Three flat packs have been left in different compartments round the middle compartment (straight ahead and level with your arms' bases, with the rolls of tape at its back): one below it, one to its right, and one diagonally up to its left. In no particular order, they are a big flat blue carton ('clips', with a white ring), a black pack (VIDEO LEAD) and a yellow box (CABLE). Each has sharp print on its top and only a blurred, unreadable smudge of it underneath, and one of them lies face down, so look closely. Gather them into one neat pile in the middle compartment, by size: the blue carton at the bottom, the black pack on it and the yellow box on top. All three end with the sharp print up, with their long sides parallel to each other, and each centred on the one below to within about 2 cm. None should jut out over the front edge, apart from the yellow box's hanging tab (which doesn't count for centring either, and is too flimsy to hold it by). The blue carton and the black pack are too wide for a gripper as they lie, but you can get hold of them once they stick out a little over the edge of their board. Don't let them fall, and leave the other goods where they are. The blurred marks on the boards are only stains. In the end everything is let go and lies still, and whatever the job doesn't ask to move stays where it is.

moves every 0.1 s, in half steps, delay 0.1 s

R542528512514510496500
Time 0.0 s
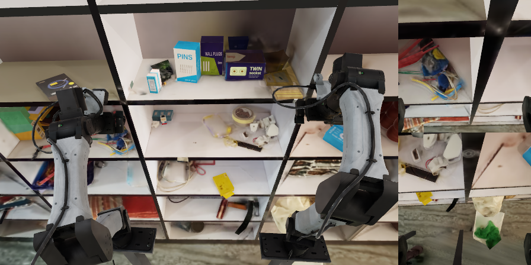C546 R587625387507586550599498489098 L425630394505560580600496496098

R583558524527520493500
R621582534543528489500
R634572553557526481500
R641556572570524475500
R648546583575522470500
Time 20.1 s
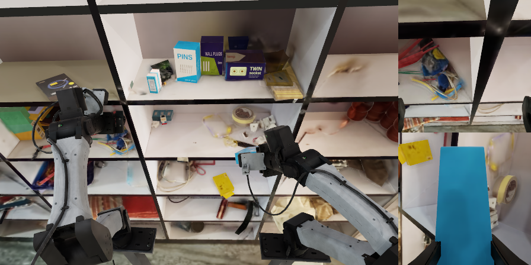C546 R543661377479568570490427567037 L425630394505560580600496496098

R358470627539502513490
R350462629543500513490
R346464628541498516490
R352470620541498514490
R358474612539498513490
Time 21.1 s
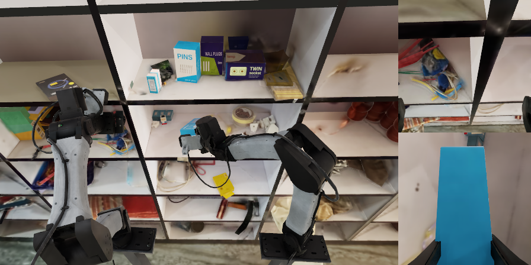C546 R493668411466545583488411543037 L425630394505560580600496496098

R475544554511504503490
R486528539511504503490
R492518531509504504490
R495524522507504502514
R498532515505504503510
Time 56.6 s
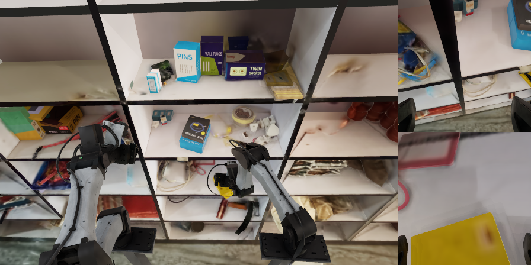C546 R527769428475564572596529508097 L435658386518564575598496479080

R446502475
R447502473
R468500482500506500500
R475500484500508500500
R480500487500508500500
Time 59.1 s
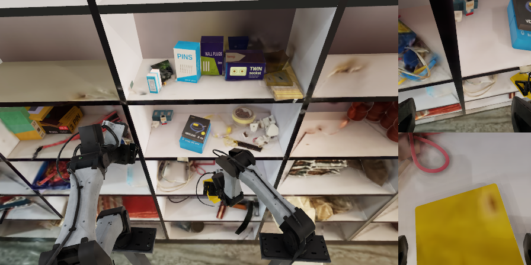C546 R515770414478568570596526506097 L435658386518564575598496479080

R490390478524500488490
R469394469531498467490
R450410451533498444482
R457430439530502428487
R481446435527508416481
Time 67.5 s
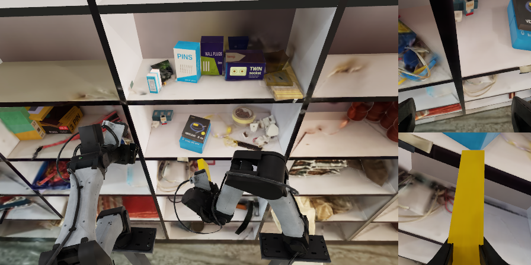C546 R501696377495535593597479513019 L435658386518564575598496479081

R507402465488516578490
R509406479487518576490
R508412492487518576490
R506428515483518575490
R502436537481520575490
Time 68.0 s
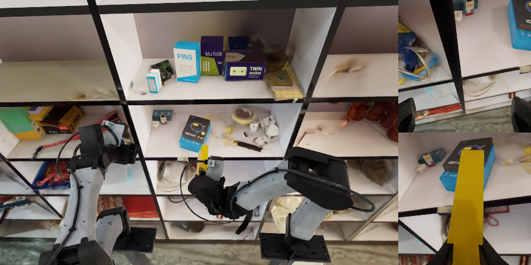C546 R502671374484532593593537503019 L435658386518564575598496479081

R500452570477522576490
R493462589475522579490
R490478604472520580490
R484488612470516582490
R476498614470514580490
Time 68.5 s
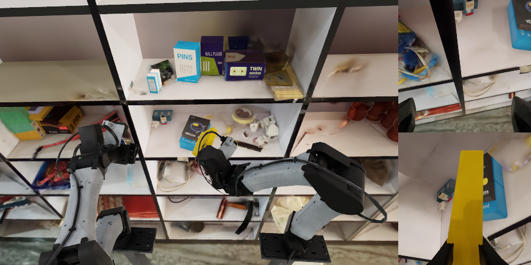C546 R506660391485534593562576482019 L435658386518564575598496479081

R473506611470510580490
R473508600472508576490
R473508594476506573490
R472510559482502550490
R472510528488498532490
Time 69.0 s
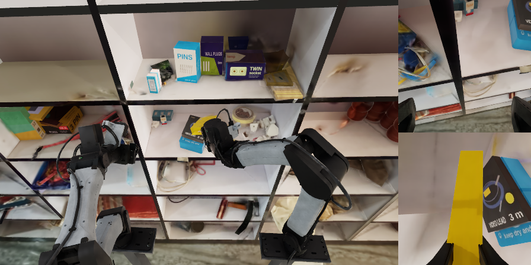C546 R508661413480540590519591464019 L435658386518564575598496479081

R474510505492494517490
R477510500496494509490
R480510501497496505490
R482510503
R486510504
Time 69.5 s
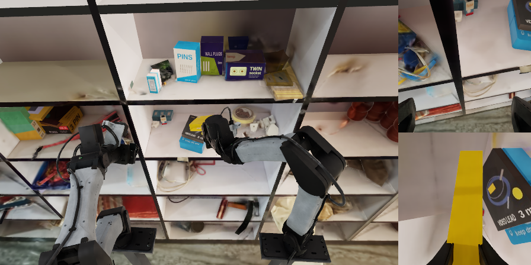C546 R506661415476541588509591460018 L435658386518564575598496479081

R488506501
R491502498
R494498500
hold
hold
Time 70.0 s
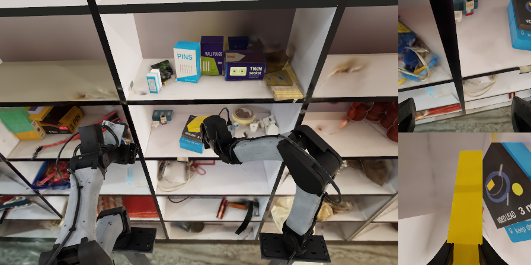C546 R505662415475541588509591460018 L435658386518564575598496479081

hold
hold
R490512525504498501490
R478524549509496502490
R480524549509496502490
R481522555511496501490
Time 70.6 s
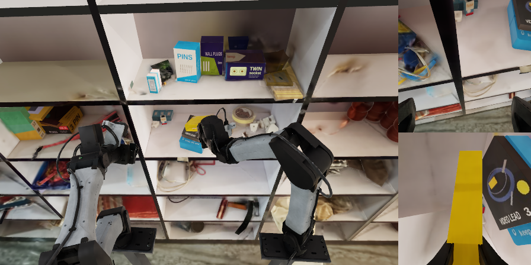C546 R501666419473540588509592461018 L435658386518564575598496479081

R484510558516496504490
R484500556516498504490
R488510542511498503490
R494514533509498502490
R498508523506498500490
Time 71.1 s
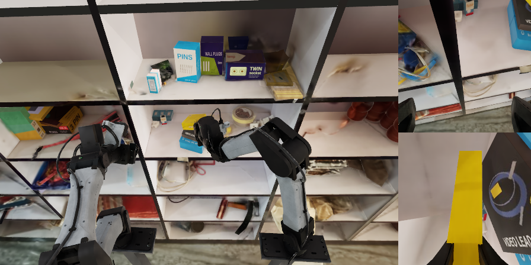C546 R497672428471535589508593465018 L435658386518564575598496479081

R504510515504500499508
R506508509
R506506509499500496516
R508508506493500496516
R508514506485500491522
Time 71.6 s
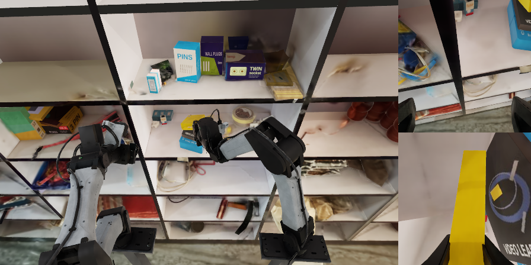C546 R496673429470534589507594467028 L435658386518564575598496479081

R511524503476500488513
R515534500472502487514
R517540495469502485508
R519542493469502485500
R521542492470502487500
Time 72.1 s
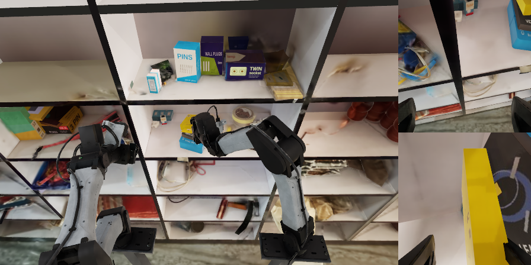C546 R495674431471543586511590459052 L435658386518564575598496479081

R521542492472502487500
R523538492477502490500
R520534490483502490500
R521530492486502493500
R519524493490502494500
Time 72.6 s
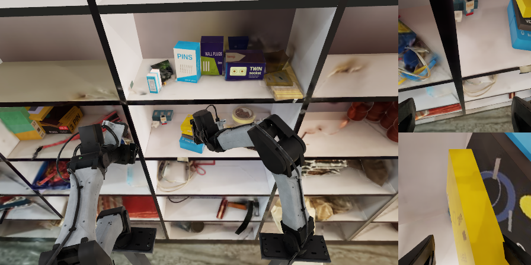C546 R495677430473552581514586450052 L435658386518564575598496479081

R517522495490502494500
R517520495492502494500
R515518496493502496500
R512512497
R507508496
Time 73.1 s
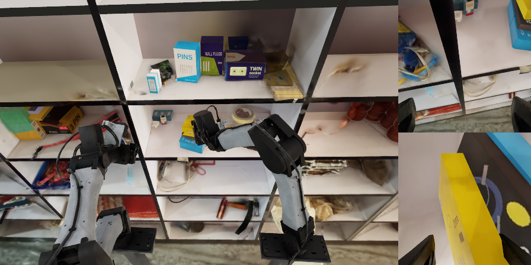C546 R497679430475555580515584447052 L435658386518564575598496479081

R503504497
R501502498
hold
hold
hold
hold
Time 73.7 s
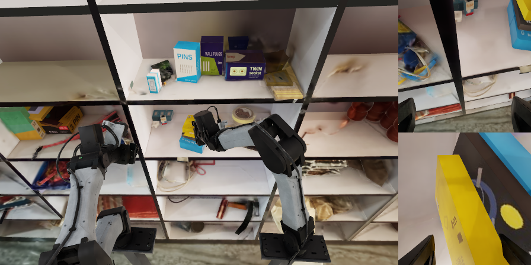C546 R497679430475556579516583446052 L435658386518564575598496479081

hold
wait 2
R510498475493500498500
R518498450486500495500
R527492422486500493500
R530486409486500493500
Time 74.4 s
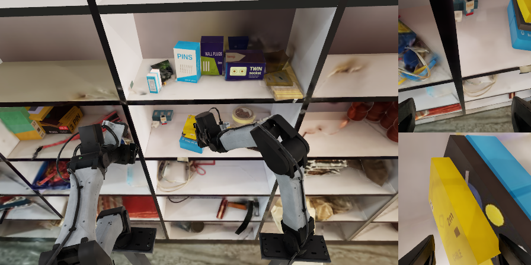C546 R500680426476559577516581443052 L435658386518564575598496479081

R536480403493494489500
R545476403498492484500
R573472415505480465500
R592466426513468447500
R608464430517456431510
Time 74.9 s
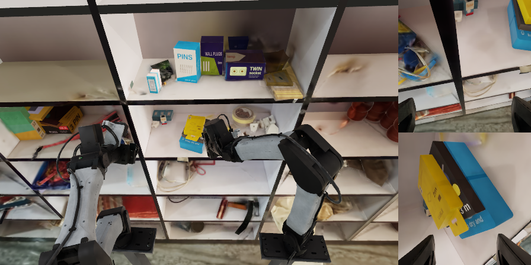C546 R510675407476563574526577442052 L435658386518564575598496479081

R616466432518450421510
R619472433517446415511
R616478432516442411507
R617484436513440408510
R618488440512440406507
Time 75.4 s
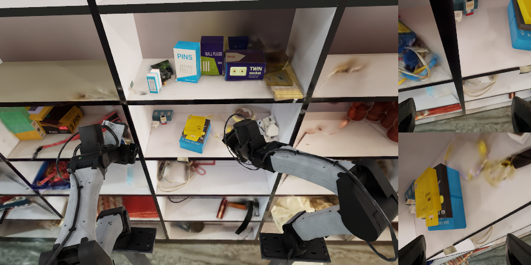C546 R533662396483561578569564465069 L435658386518564575598496479081

R616490444510440404509
R613490443510440404506
R602492446506442407500
R591494447506444414500
R552506461500454436500
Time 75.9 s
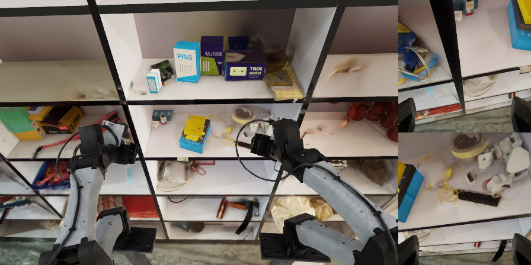C546 R558653388494557582597521492079 L435658386518564575598496479081

R516514475496466460500
R491518488492474479500
R488514493493484489500
R491510496495490495500
R491506498497492497500
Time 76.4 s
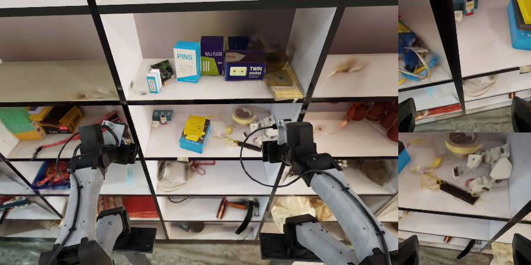C546 R562652384494558581600501506079 L435658386518564575598496479081

R494504500
R496500501
hold
hold
hold
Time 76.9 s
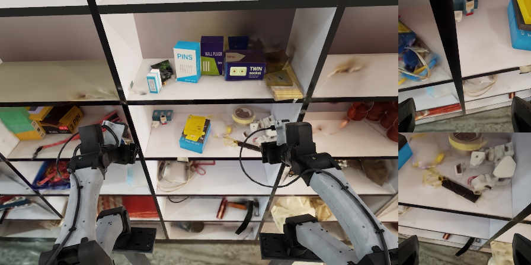C546 R561653384493559580600499509079 L435658386518564575598496479081

hold
hold
hold
hold
hold
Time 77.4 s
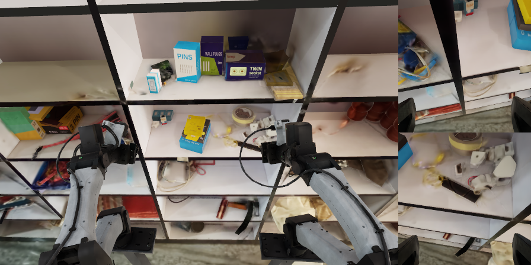C546 R561653384493559580600499509079 L435658386518564575598496479081

hold
hold
hold
hold
hold
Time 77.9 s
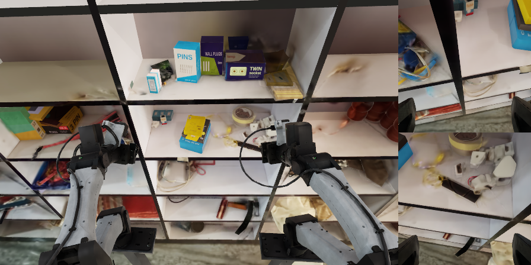C546 R561653384493559580600499509079 L435658386518564575598496479081

hold
hold
hold
hold
hold
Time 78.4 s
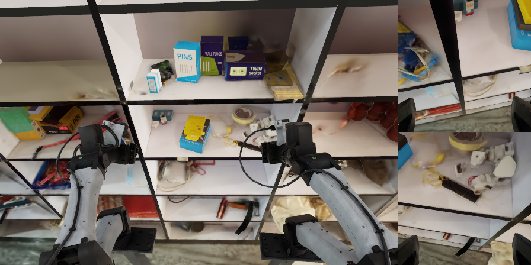C546 R561653384493559580600499509079 L435658386518564575598496479081

done
